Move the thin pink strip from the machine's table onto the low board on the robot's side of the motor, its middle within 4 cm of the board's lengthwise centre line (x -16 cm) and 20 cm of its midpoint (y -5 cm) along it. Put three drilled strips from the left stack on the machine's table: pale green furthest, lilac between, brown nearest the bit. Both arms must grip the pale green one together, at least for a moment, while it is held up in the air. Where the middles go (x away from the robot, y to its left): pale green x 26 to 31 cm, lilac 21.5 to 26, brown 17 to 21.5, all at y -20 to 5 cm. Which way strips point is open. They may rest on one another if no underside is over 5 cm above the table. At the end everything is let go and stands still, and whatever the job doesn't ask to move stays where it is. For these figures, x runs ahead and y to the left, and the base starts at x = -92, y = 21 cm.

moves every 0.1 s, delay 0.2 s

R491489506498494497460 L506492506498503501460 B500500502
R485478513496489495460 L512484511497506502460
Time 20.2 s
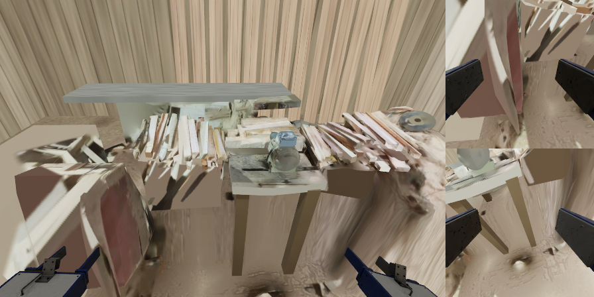C532 R600641338499537593596527490087e605627196 L404640340501535594600502498087e399628198 E500532

R482472517496487494479 L517478515496509502479
R481470518496486494495 L520475518495510502494
R480469518496486494500 L521471520495510503500
R480468518496486494500e531503575 L521471520494511503500e352424608
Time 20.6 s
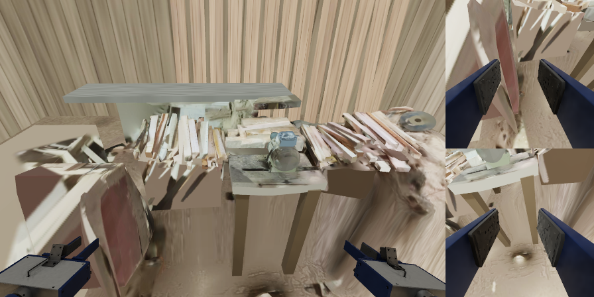C532 R593634342487544589598520505042e616631211 L409634345509541591599504488042e385628212 E500532

R480468518497486494500 L518470520495512506500e390412605
R480468519497485494500 L518469521495512507500e448431584
R480468518496485493500 L519469521495511504500
R480467518496486493500 L521468521495511502500
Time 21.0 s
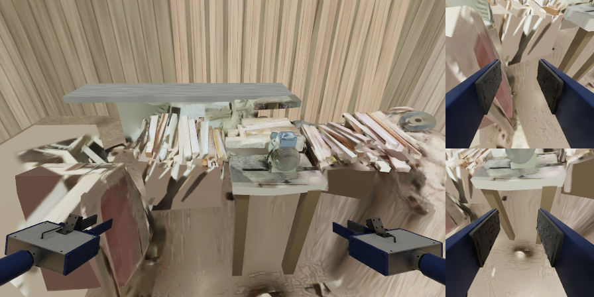C532 R584622350472552581596511526042e629631242 L419622353522549584596505472041e347608250 E500532

R479467518496486494500 L521469520495511503500
R479467518496486494500 L522469520495511503500
R479467518496486494500 L522468521495511502500
R478467517496485495500 L522468520495510501500
